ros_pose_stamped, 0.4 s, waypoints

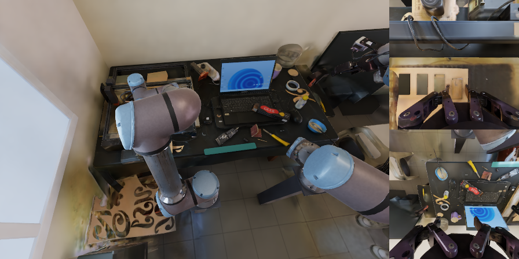R 370 -360 414, 48 1 -88, 1 100 2, 88. L 495 581 49, 0 0 -100, 0 100 0, 44. Camera -154 377 952, 50 -7 -87, -12 -99 1
right_pose: {position: {x: 0.3698, y: -0.3599, z: 0.4141}, orientation: {x: 0.009, y: 0.969, z: 0.007, w: 0.245}}
right_gripper: {position: 0.0876}
left_pose: {position: {x: 0.4953, y: 0.5813, z: 0.0489}, orientation: {x: 0.002, y: 1.000, z: 0.000, w: 0.002}}
left_gripper: {position: 0.0441}

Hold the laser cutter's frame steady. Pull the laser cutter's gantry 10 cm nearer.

left_pose: {position: {x: 0.4953, y: 0.5813, z: 0.0801}, orientation: {x: 0.002, y: 1.000, z: -0.001, w: 0.002}}
